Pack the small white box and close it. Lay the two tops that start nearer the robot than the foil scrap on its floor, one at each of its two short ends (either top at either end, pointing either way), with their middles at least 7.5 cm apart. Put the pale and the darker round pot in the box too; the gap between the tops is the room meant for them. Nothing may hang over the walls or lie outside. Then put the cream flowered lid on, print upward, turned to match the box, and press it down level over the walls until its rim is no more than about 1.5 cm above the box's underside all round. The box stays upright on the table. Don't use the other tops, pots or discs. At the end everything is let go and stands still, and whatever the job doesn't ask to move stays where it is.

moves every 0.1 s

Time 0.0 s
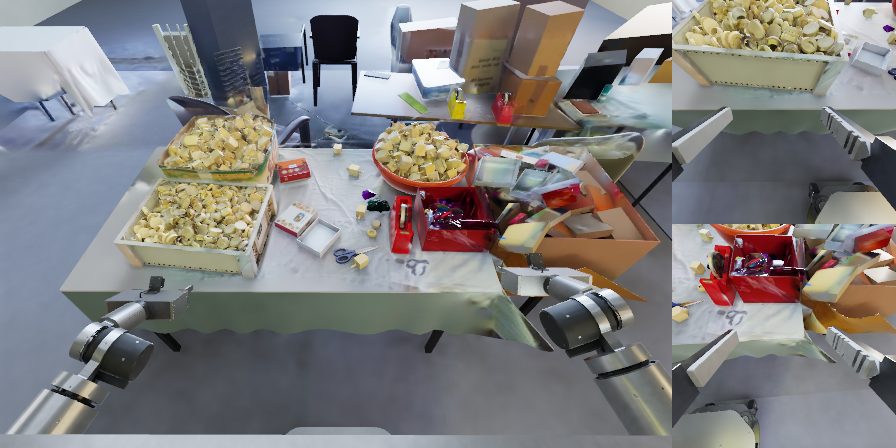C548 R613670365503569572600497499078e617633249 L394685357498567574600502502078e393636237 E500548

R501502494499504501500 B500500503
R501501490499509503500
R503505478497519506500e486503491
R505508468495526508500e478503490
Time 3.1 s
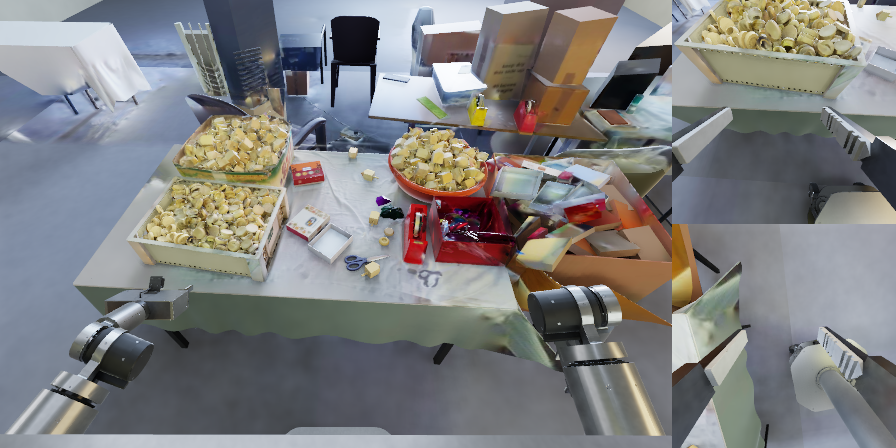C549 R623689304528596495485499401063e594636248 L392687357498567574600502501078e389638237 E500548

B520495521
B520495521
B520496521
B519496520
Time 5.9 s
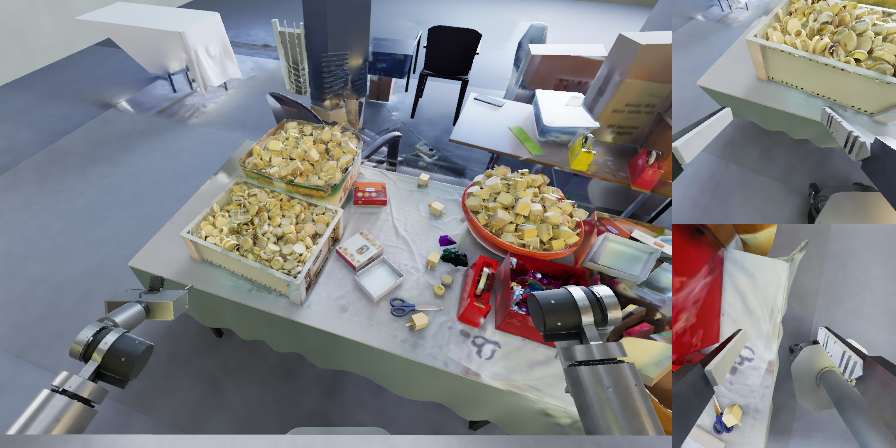C548 R622681304528596495484499401063e593629248 L391680358499567574600502500078e388631238 E500548

B520498521
B520498520
B520498520
B520497520
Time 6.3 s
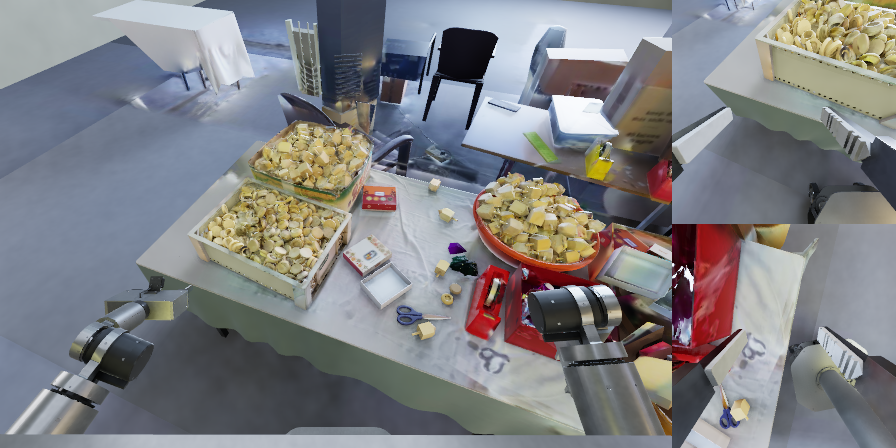C549 R624688309528596495485499401063e595635253 L393686362498567574600502500078e390637242 E500548

B520497520
B520497521
B520497521
B520497520
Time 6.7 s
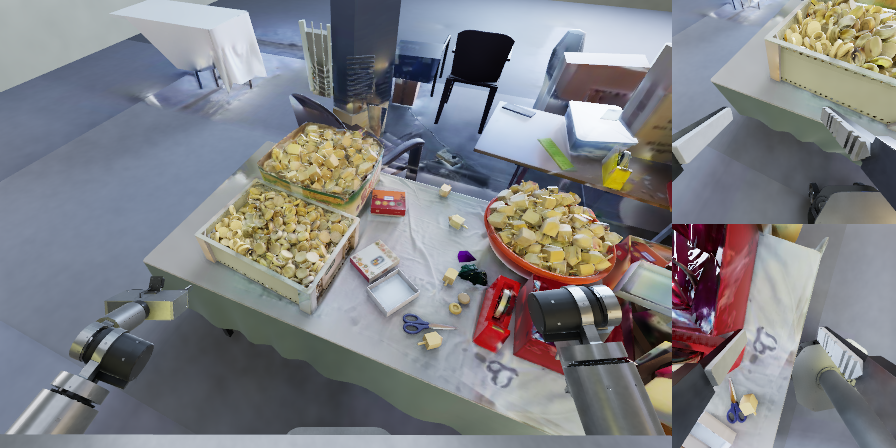C548 R621688304528596495485499401063e593636247 L390687356498567574600502501078e388638236 E500548

B519497520
B519497520
B519497520
B520497521
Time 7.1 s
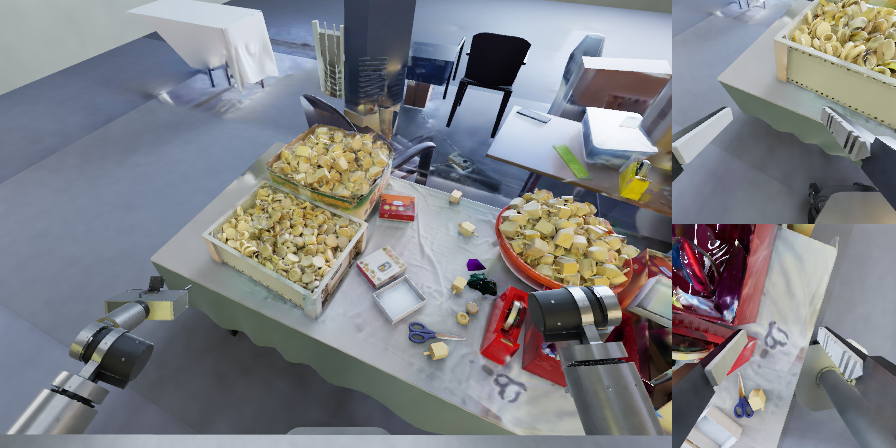C548 R625688307528596495485499401063e596636251 L394687360498567574600502501078e391638240 E500548

B520497521
B520497521
B520497520
B520497520
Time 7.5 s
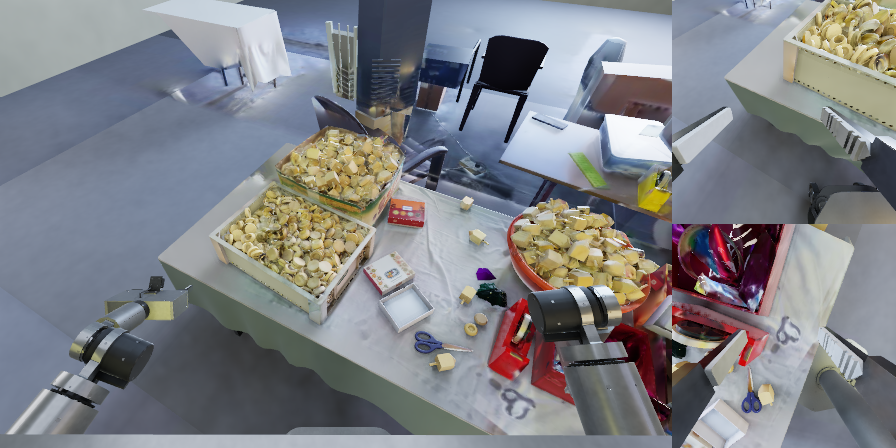C548 R623686306528596495485499401063e594633249 L392684359498567574600502500078e389635239 E500548

B520497520
B520497520
B520497521
B520497521
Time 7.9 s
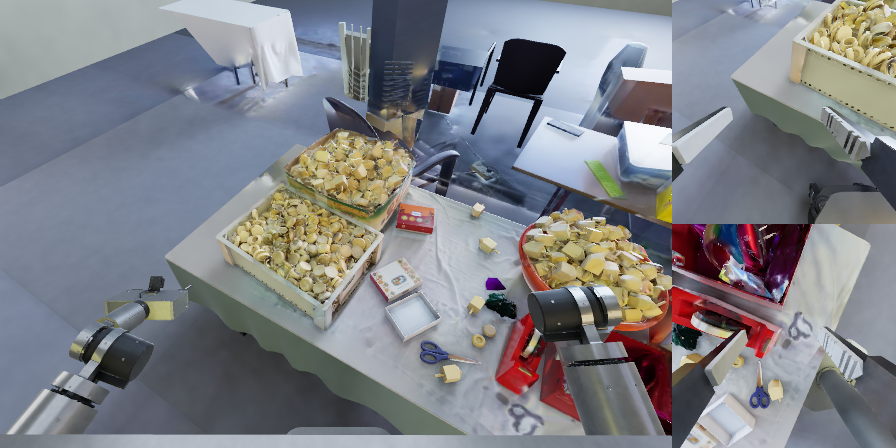C549 R621692304528596495484499401063e592639248 L390690358499567574600502500078e387641238 E500548

B520497521
B520497520
B520497520
B520497520
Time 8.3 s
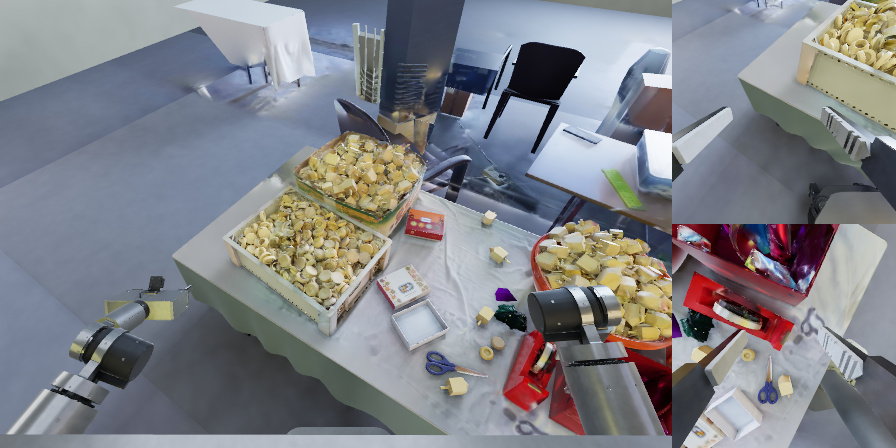C548 R620688304528596495484499401063e591635247 L389686357499567574600502500078e386637237 E500548

B520497520
B520497520
B520497520
B520497521
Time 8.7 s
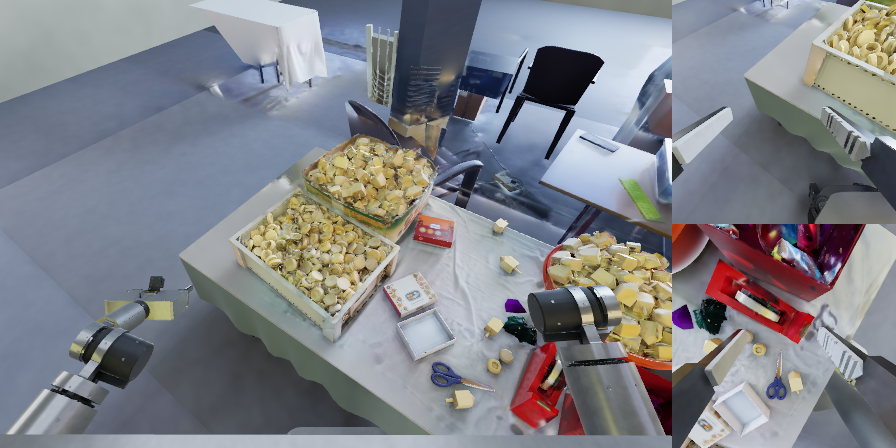C548 R624688307528596495485499401063e594635251 L393686361499567574600502500078e389637241 E500548

B520497521
B519497521
B519497520
B519497520
